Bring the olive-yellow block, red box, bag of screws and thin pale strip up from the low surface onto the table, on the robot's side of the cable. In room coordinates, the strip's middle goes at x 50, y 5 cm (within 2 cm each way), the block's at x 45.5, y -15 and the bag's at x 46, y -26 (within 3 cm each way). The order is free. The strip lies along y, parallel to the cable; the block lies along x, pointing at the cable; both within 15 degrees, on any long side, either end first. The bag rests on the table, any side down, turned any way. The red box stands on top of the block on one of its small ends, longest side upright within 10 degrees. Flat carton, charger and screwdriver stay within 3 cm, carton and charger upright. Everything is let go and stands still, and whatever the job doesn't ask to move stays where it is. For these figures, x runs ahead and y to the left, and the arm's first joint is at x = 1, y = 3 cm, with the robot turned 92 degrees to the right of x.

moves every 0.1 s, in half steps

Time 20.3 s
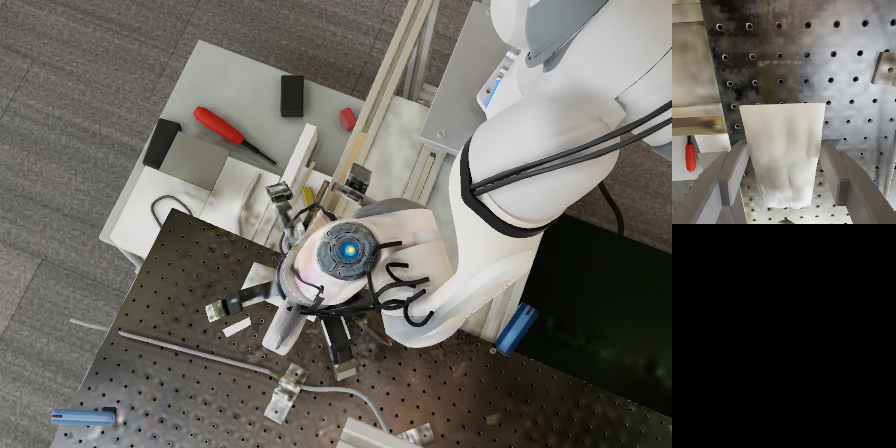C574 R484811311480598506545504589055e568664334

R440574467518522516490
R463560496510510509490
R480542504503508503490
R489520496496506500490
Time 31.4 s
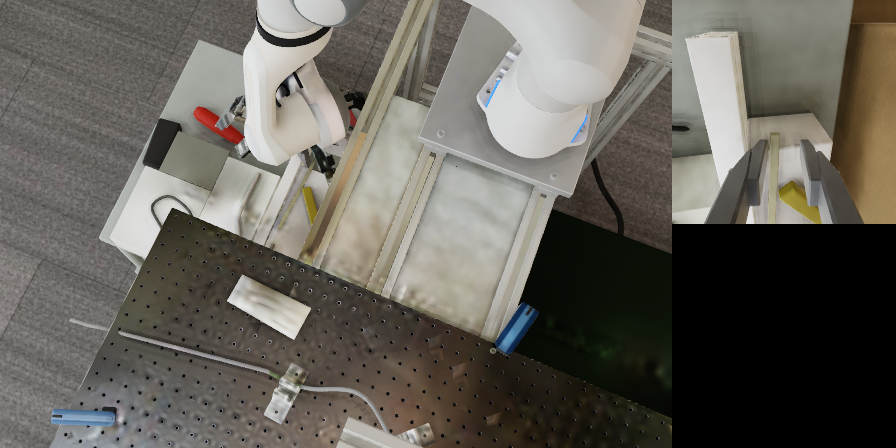C574 R489899398509597478409517538025e504730410

R489524500501500506500
R491522500
R495518498
R496510500
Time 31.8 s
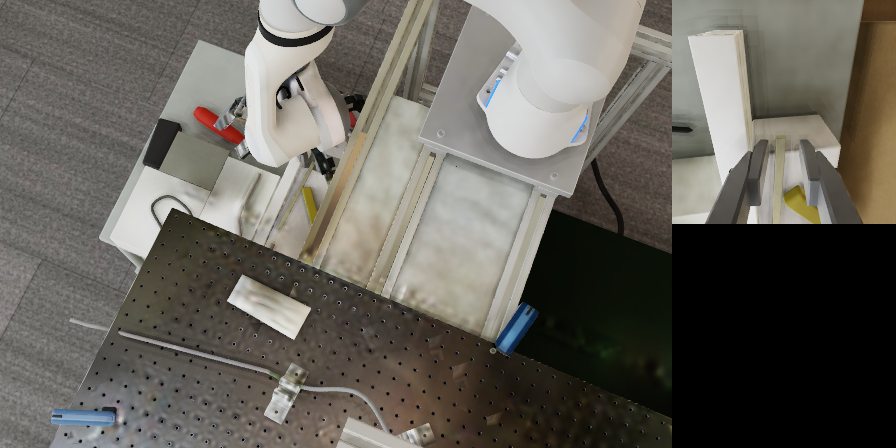C574 R489900398507597478409515538024e504732412

R497510499
R497510499
R497510499
R497510499
R497510499
R497510499
R497508499
R497508499
R497510499
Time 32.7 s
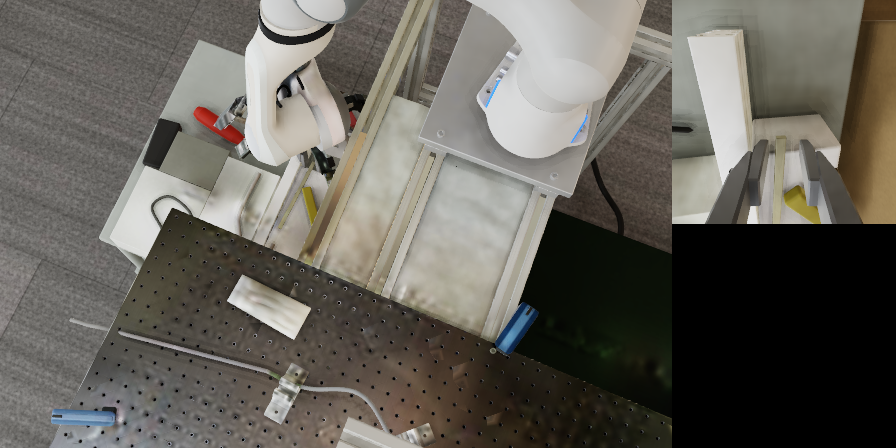C574 R489900398507597478409515539024e505732412

R497508499500498500476
R497508499500498500476
R503508497500498500489
R505508496499500498494
